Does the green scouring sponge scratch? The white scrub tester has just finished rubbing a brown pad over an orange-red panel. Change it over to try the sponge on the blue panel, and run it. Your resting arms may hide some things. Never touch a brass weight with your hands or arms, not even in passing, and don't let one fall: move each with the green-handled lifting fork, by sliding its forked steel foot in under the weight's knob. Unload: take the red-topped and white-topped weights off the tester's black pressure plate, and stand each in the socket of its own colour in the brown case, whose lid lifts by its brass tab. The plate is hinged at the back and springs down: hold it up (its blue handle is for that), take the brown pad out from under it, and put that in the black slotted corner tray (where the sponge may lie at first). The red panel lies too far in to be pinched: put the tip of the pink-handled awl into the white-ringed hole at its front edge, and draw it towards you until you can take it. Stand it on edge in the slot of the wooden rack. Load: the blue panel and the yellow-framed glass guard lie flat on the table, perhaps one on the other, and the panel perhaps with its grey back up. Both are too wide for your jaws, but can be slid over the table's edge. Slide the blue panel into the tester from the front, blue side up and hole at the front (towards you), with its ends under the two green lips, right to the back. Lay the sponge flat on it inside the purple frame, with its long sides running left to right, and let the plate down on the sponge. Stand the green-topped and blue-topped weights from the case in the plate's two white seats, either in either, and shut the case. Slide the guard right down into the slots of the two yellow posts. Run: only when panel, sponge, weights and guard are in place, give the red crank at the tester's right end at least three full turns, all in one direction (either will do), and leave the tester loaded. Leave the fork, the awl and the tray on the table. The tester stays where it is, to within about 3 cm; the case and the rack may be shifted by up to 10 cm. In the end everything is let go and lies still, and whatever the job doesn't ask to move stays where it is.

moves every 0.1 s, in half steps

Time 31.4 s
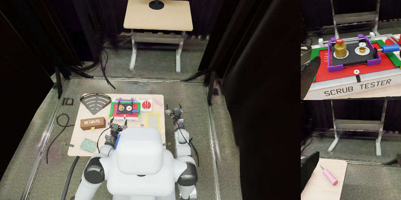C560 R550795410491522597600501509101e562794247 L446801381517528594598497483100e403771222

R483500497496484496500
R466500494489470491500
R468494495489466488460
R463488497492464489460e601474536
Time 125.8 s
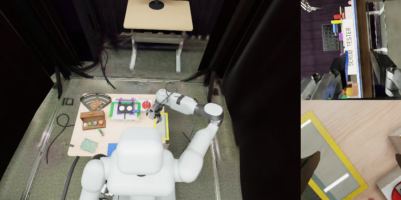C560 R507813379474596487422487561099e596712342 L443845310536500593500600500025e417761205

R486466508487532521500e531502478 L504498510500500500470
R487464507487532521500e530504476 L500500500500500500480
R487464510487530521500
R486464508487530521500
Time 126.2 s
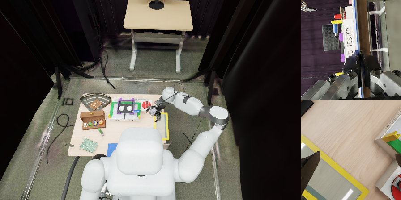C560 R503805379457589485439483577099e602713337 L443845311536499593500600501003e417761205

R484466507487532521500
R486464505485532522500 L500472506
R484464501484530521500 L501444510
R486470503487526518500 L499436534
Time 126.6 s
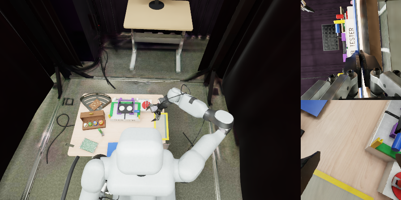C560 R500798380441580488460485590099e607716331 L443840312536501593500600499003e417757203

R489474503491520514500 L499450559503502500498
R490478501491520514500 L500456572
R494484500494512508500e516516482 L498470549
R497486500494512508500 L499472551503502500498
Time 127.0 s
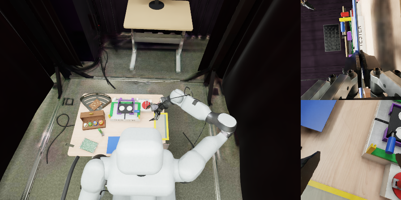C560 R498794380434574491472487595099e611718327 L444834323537500593500600500003e415757203

R490478501493516513500 L499476562
R491478503491520514500 L499464576
R496486501494512508500 L499474551
R494486500494512508500 L498482552503502500498
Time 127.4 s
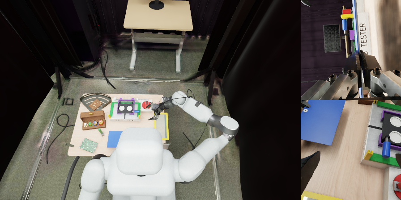C560 R496790380427569494483490598099e613720324 L444830334538501593500600499003e414760206

R491478503493518513500 L499490565
R493480501490520513500 L497482578
R494486500494512508500 L499484557
R494488500496510507500 L498492544
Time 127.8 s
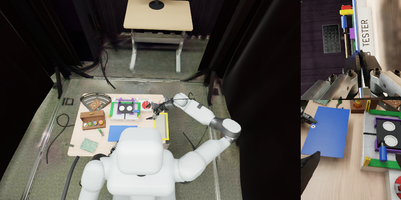C560 R494786381422563499494494600099e616722321 L444829345538501592500600500003e414765210

R496486501494510508500 L498498541
R499490501496510507500 L498498541
R499492501497508506500 L499500531
R499492499496506504500 L500500525
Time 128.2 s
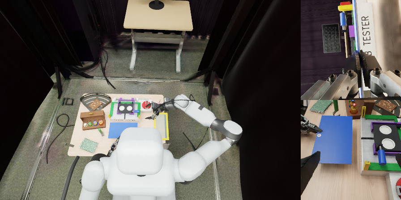C560 R493784381419559502500497600099e617722318 L444830352538500592499600500003e414769213

R499494501497506503500 L500500520
R500494503500506503500 L501498518
R500496500499504504500 L500498517
R500496500497504503500 L500498517
